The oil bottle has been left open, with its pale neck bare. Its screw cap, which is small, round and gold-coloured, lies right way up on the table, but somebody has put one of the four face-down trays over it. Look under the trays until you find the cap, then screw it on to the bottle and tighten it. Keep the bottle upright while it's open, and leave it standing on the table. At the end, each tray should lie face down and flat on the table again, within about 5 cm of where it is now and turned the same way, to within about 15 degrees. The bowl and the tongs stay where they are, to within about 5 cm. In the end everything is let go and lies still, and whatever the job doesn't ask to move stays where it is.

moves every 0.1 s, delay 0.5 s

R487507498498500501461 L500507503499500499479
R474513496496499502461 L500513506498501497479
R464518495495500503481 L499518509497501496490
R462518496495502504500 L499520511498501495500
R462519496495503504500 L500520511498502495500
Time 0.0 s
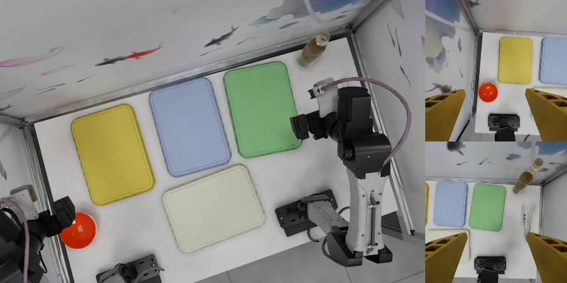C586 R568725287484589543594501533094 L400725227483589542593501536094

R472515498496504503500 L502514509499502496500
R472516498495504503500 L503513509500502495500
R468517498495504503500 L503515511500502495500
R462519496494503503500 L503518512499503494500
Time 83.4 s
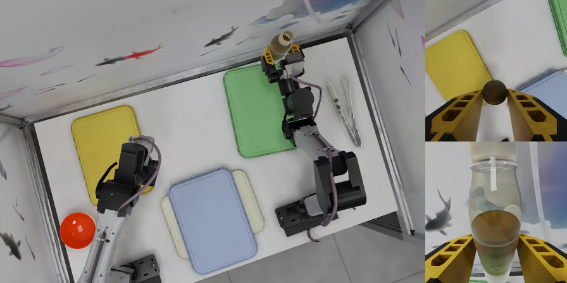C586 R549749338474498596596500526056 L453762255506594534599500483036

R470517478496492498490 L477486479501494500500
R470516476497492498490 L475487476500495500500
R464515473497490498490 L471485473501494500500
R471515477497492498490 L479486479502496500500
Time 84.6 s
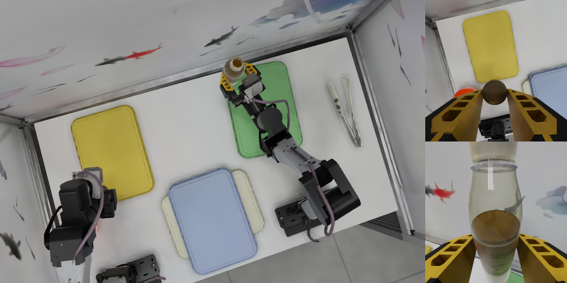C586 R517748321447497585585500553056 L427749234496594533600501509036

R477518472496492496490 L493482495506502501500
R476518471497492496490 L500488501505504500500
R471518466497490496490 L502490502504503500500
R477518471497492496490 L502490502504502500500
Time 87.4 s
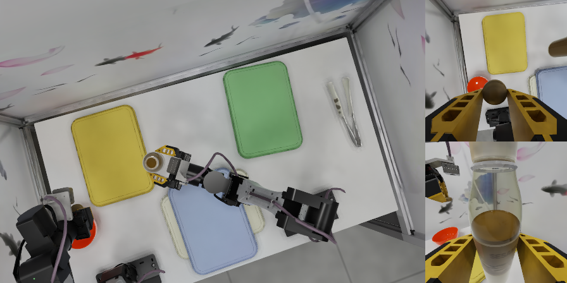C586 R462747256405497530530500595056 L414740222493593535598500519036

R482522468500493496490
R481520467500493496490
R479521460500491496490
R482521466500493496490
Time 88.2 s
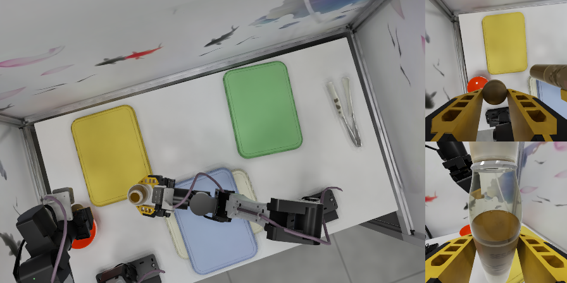C586 R451749232401497510510500599056 L414740222493593535598500519036

R493557487500498492490
R495550495501499493490
R497554497501500493490
R499556497501500493490
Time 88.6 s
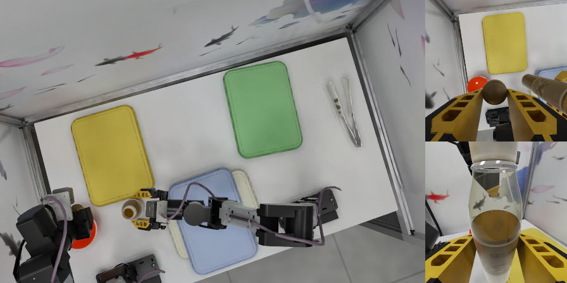C586 R446753222400497503503500600056 L414740222493593535598500519036

R500548497500500493490
R501546497501500491490
R502539497501500492490
R504541497501500491490
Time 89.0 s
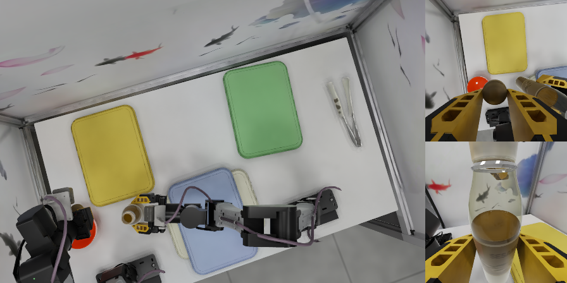C586 R445763219400500500500500600056 L414740222493593535598500519036

R506546497500500488490
R507546497501500488490
R508546497501499488490
R509546497501500488490
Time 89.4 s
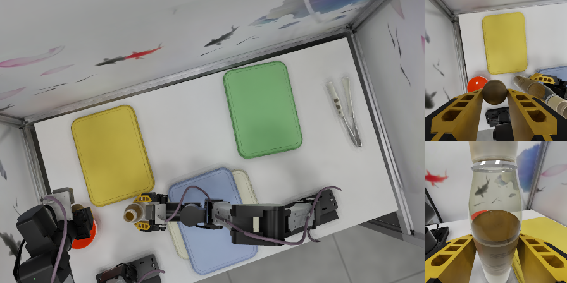C586 R444771219400502500500500600056 L414740222493593535598500519036

R510547497501500487490
R511547497501500487490
R511548497501500487490
R512551497501499486490
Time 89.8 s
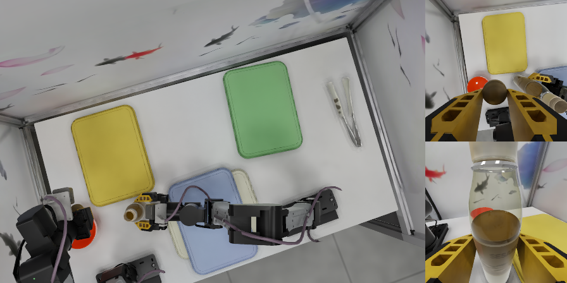C586 R444775219400505500500501600056 L414740222493593535598500519036

R513553497501499485490
R513554497501500485490
R513554497500500485490
R513554497501500485490
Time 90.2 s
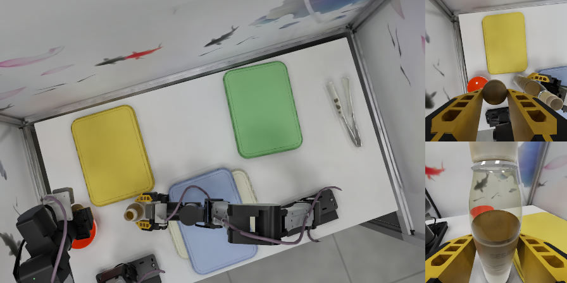C586 R444776219400506500500501600056 L414740222493593535598500519036

R513554497501500485490
R513554497501499485490
R513554497501499485490
R513554497501500485490
R513554497500500485490
R513554497500500485490
R513554497501500485490
R513554497501500485490
R513554497501499485490
R513554497501499485490
R513554497501500485490
R513554497500500485490
R513554497500500485490
R513554497501499485490
R513554497501499485490
R513554497501500485490
R513554497501499485490
R513554497501500485490
R513554497501500485490
R513554497500500485490
R513554497501499485490
R513554497501499485490
R513554497501500485490
R513554497500500485490 L509500495500504500500
R513554497500500485490 L518499491500509500500
R513554497501500485490 L530500485500514500500
R513554497501499485490 L539503482500518500500
R513554497501499485490 L534507484498516499500
R513554497501500485490 L534512484497515499500
R513554497501500485490 L535516486496515499500
R513554497501499485490 L535517484495514499500
R513554497501499485490 L522514488496507499500
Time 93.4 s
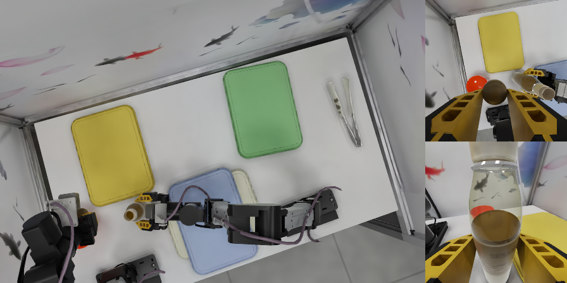C586 R444776219400506500500501600056 L419738219495592538599501511036

R513554497501499485490 L517514491496504500500
R513554497500500485490 L516515492495503501500
R513554497500500485490 L515516492495503501500
R513553497500500486490 L511515493496501501500
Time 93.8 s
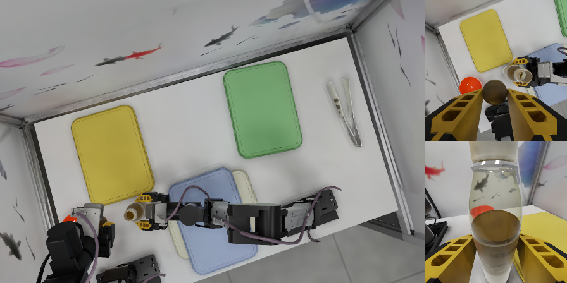C586 R444776219400506500500501600056 L432738214503592540600501491036

R513553497501500485490 L508514494496501502500
R513553497501500485490 L507513495497500502500
R513553497501500485490 L506513496497500502500
R513553497500500485490 L506512497497500502500
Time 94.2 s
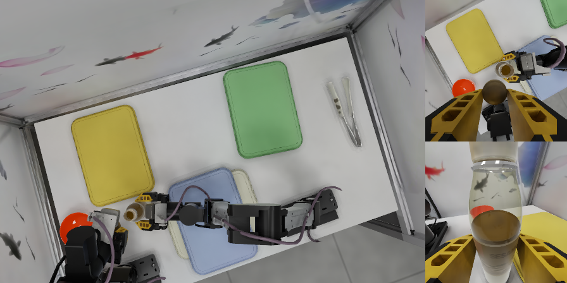C586 R444776219400506500500501600056 L439739212508592539598499482036

R513553497500500485490 L506512498497500502500
R513553497500500485490 L505512498497500502500
R513553497501500485490 L501511499497499502500
R513553497501500485490 L499510501498498502500
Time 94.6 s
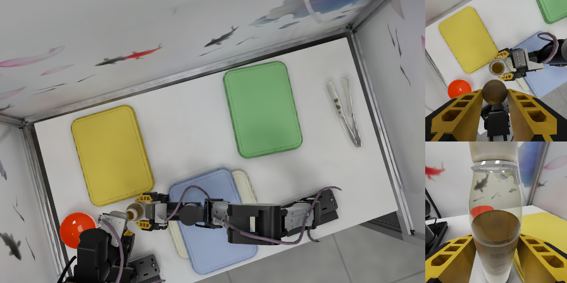C586 R444776219400506500500501600056 L443740209510592538597499477036

R513552497501499486490 L499510501498499503500
R513552497500499486490 L498510501498499503500
R513552497500500486490 L498510501498499503500
R513552497500500485490 L498510501498499502500
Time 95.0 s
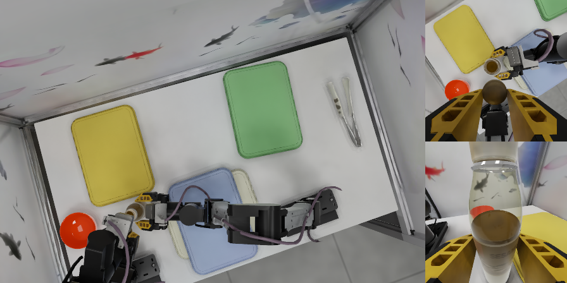C586 R444776219400506500500501600056 L446741208511592537597498475036

R513552497501500485490 L498510501498499502500
R513552497501499485490 L499510501498499502500
R513552497501499485490 L499510501498499502500
R513552497500500485490 L499510501498499502500
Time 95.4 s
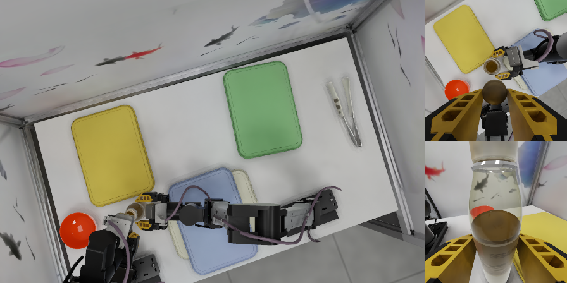C586 R444776219400506500500501600056 L446741208511592537597499475036

R513552497500500485490 L499510501498499502500
R513552497500500485490 L499510501498499502500
R513552497501499485490 L499510501497499502500
R513552497501499486490 L498509500497499502500
R513551497501499486490 L499509501497499502500
R513551497500500486490 L499509501497499502500
R513551497500500485490 L499509501497499502500
R513551497500500485490 L499509501498499502500
R513550497501499485490 L499509501497499502500
R513550497501499486490 L499509501498499502500
R513549497500499486490 L499508501
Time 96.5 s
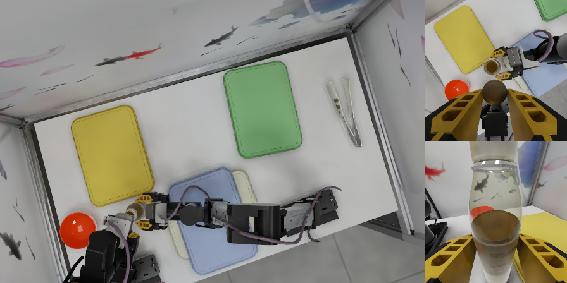C586 R444776219400505500500501600056 L446741208511592537597499475036

R513551497500500485490 L499508501
R513551497500500485490 L499507501
R513550497501500485490 L499507501
R513550497501499486490 L499505500
R513549497501499486490 L500505501
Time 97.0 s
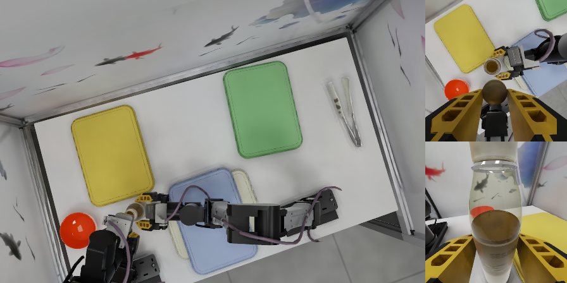C586 R444776219400505500500501600056 L446742208510592537597499476036

R513551497500499485490 L500505501
R513551497500500485490 L500503509
R513550497500500485490 L500502516499499501500
R513550497501500486490 L501500519499498501500
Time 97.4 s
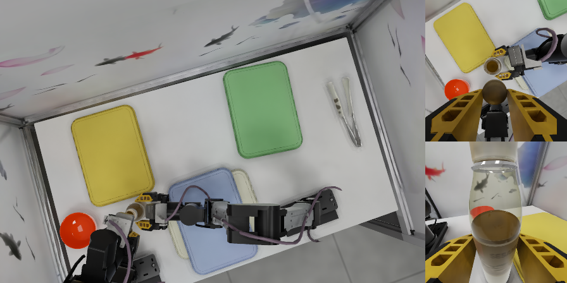C586 R444776219400505500500501600056 L446742208510593536597499476036

R513550497501499486490 L501498519
R513551497501499485490 L500494514
R513551497500499485490 L499493512503498500500
R513550497500500485490 L499495512503498500500
R513550497500500486490 L499498513502498500500
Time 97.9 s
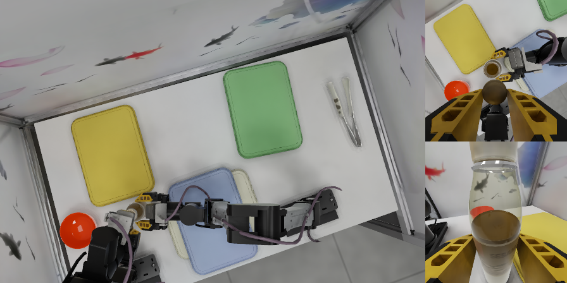C586 R444776219400505500500501600056 L446743211509593536597499476036

R513549497501500486490 L498500512
R513551497501499485490 L498501512
R513551497500499485490 L499501510
R513550497500499485490 L499502506
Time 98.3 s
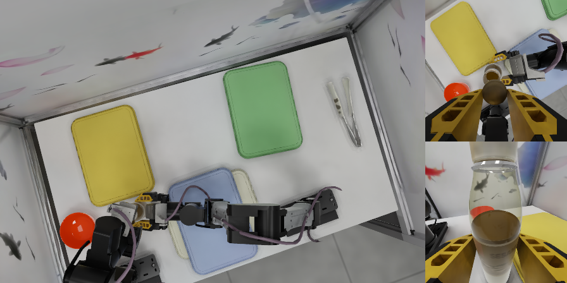C586 R444776219400505500500501600056 L447744214509594533597499476036

R513550497500500486490 L498501504
R513549497501500486490 L498501503
R513551497501500485490 L498501503
R513551497501499485490 L498501503
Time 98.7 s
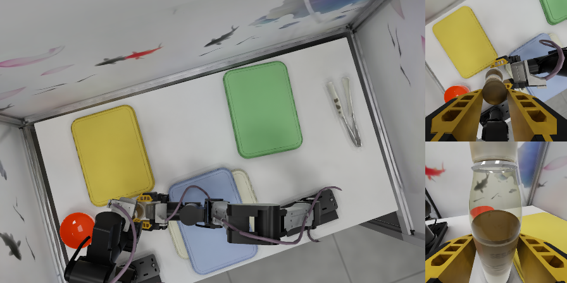C586 R444776219400505500500501600056 L447745217509593535597499477036

R513550497500499485490 L498501503
R513550497500499486490 L498501503
R513549497500500486490 L499501502
R513551497501500485490
R513551497501500485490
R513550497501499485490
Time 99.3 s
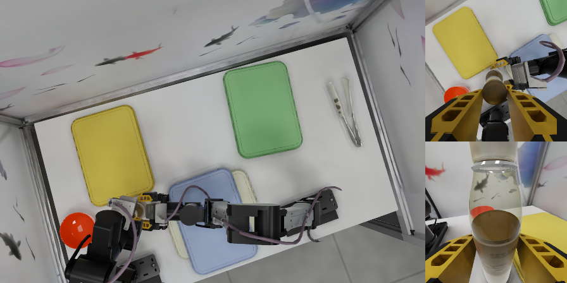C586 R444776219400505500500501600056 L447745218509593535597499477036

R513550497500499486490 L499503499499500501500
R513549497500499486490 L499506498
R513551497500500485490 L499508497498500501500
R513551497501500485490 L498511495496500501500
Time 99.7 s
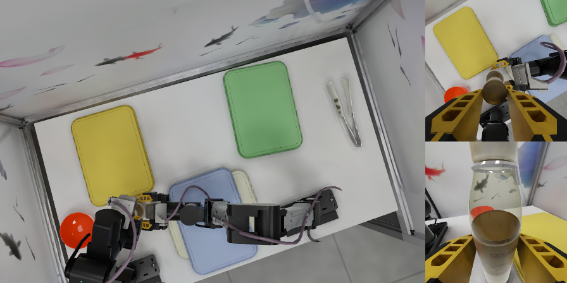C586 R444776219400505500500501600056 L447745218508593535598499478036

R513550497501500485490 L498512494496500501500
R513550497501499486490 L499512494496500501500
R513549497500499486490 L500500500500500500500
R513551497500499485490 L500500500500500500500
R513551497500499485490
R513550497501499485490
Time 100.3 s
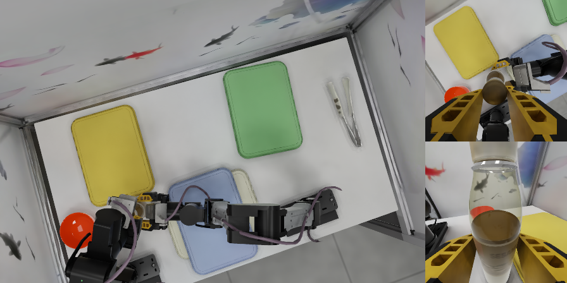C586 R444776219400505500500501600056 L447746218508593535598500478036

R513550497501499486490 L500499500501500500525
R513549497501499486490 L500499500501500500525
R513551497500499485490 L500499500500500500514
R513551497500499485490
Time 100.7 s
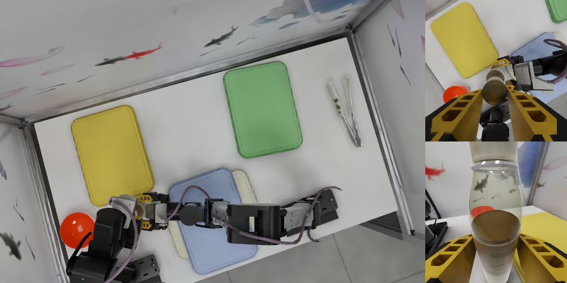C586 R444776219400505500500501600056 L447747218508594533598500478036

R513550497500499485490
R513550497501499486490
R513549497501499486490
R513551497500499485490 L500501499494500501500
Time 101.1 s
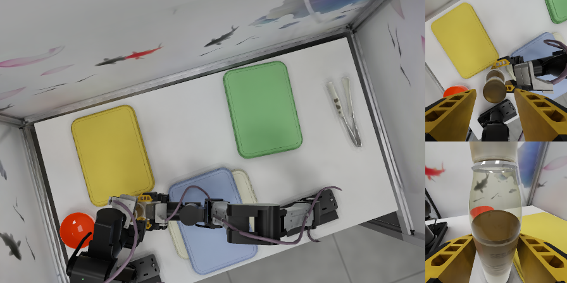C586 R444776219400505500500501600056 L447747218508594534598500478060

R513550497500499485490 L500502499487500503500
R513550497500499485490 L500502501483501504500
R513549497501499486490 L501501504484501504500
R513549497501499486490 L500500503484501504500
R513550497500499486490 L500500503484501504500
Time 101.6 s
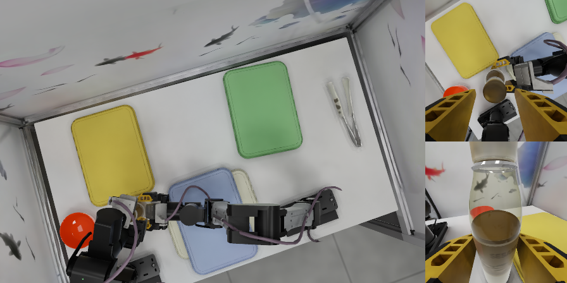C586 R444776219400505500500501600056 L446747218507594533598500478060

R513551497500499485490 L501498503490479501500
R513550497500499485490 L500498503496456500500
R513550497501499485490 L500496501500437500500
R513550497501499486490 L500496501500427500500
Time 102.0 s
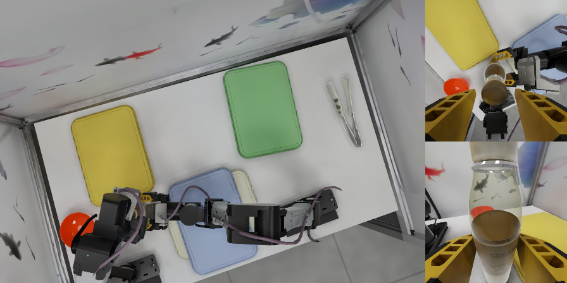C586 R444776219400505500500501600056 L446749217503599512598500478060

R513549497500499486490 L500496500500422500500
R513550497500499485490 L500496500500420500500
R513551497500499485490 L499496500500419500500
R513550497501499486490 L499497500500419500500
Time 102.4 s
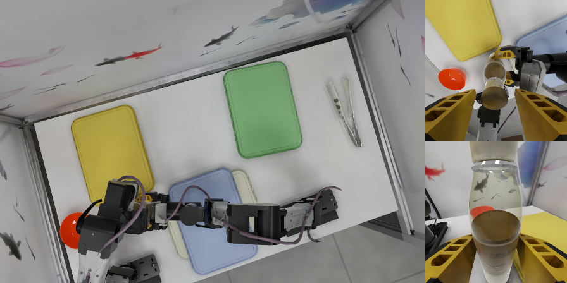C586 R444776219400505500500501600056 L447750218501600500600499491060

R513550497501499486490 L499497500500418500500
R513551497500499485490 L499497500500418500500
R513551497500499485490 L499497500500440500460
R513550497500499485490 L499497500501463500460
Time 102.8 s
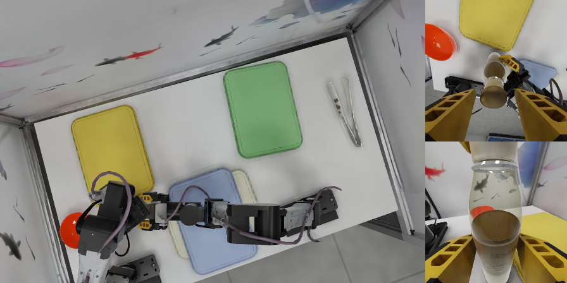C586 R444776219400505500500501600056 L447750219500600500575499566060

R513550497501499486490 L499497500501481500461
R513549497501499486490 L499497500501490500466
R513550497501499485490 L499497500501494500466
R513551497501499485490 L499497500501496500466
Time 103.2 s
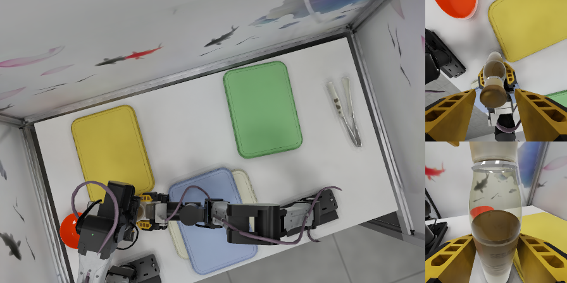C586 R444776219400505500500501600056 L447750219500600500508500600050

R513550497500499486490 L499500499499497501490
R513550497501499486490 L499503498498498501490
R513551497501499485490 L499505498497498501490
R513550497501499485490 L498508497495498502490
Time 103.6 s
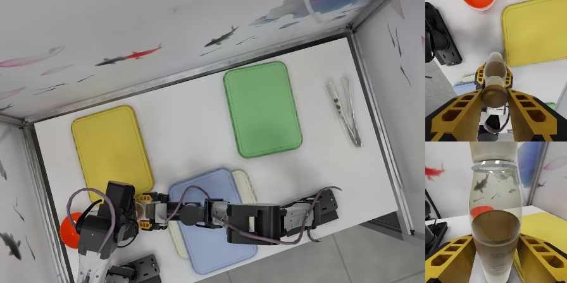C586 R444776219400505500500501600056 L447750218500600500487500599036

R513550497501499485490 L498509497495498502490
R513549497501499486490 L498508497495515501490
R513549497501499486490 L498508497495533501490
R513550497500499486490 L498508497495547501490
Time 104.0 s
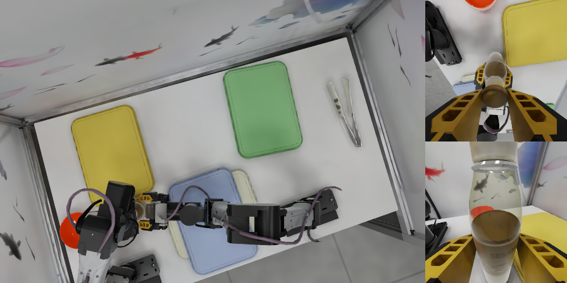C586 R444776219400505500500501600056 L447750218500600500486500599036

R513551497501499485490 L498508497495555501490
R513551497501499485490 L498508497495559500490
R513550497501499485490 L498508497496561500490
R513550497501499486490 L498508497496562500490
R513549497501499486490 L498508497495562500490
R513551497501499485490 L498508496495562501490
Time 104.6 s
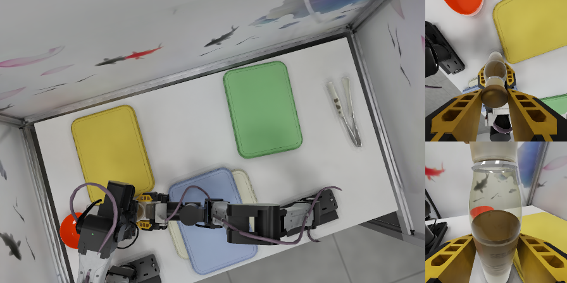C586 R444776219400505500500501600056 L447750218500600499514501599036

R513550497501499485490 L499508496495562500490
R513550497501499485490 L498508496495563500490
R513549497501499486490 L499508496496565500490
R513549495500497486490 L500500500500500500490
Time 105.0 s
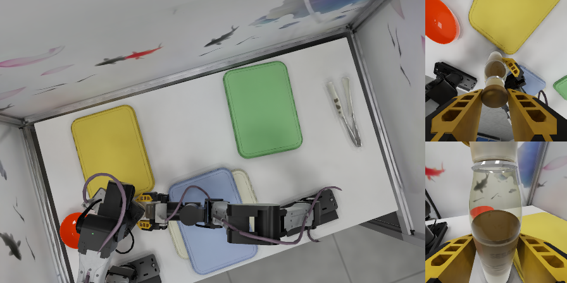C586 R444776219400505500500501600056 L447750218500600499560501580036

R513550494500495486490 L500500500500500500490
R513550494500494485490 L500500499500496500490
R513551494500495485490
R513550494500496486490
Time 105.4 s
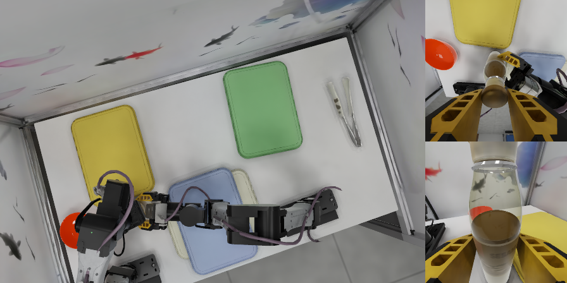C586 R444776219400505504504501600056 L447750219502600499593499537036

R513549495500496486490 L501503498499503502490
R513551494500496485490 L501505498498507503490
R513550494500496485490 L500505498498514503490
R513550495500496485490 L499505498498521503490
